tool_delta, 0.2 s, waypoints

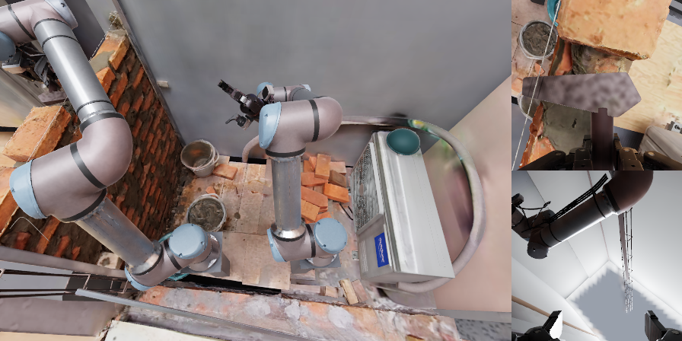R -102 524 589, -54 -81 -22, 61 -20 -76, 87. L -716 558 659, -13 98 13, -97 -9 -24, 23. Camera 1619, -2 88 48, 100 2 0

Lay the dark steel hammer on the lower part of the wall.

R501500500500500499501 L507483501501502500477
